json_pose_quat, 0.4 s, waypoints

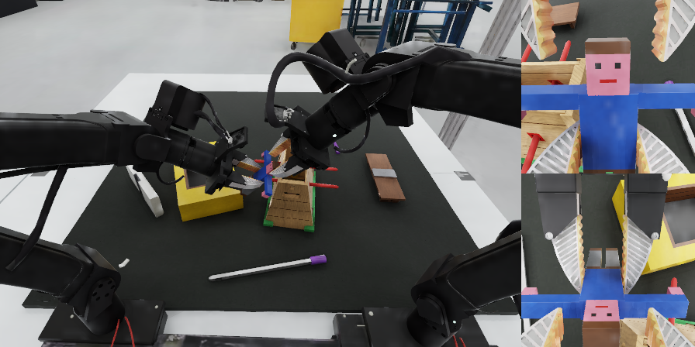R 195 -19 249, 16 64 -75, 97 4 24, 41. L 201 19 207, 15 -85 -51, -97 -4 -23, 25. Camera -208 -4 563, 76 3 -65, 4 -100 0
{"right": {"position": [0.195, -0.019, 0.249], "rotation": [0.163, -0.619, -0.703, -0.311], "gripper": 0.041}, "left": {"position": [0.201, 0.019, 0.207], "rotation": [0.266, 0.587, -0.639, 0.420], "gripper": 0.025}}

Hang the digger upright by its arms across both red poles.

{"right": {"position": [0.196, -0.017, 0.238], "rotation": [0.163, -0.620, -0.703, -0.306], "gripper": 0.042}, "left": {"rotation": [0.266, 0.586, -0.639, 0.420], "gripper": 0.000}}
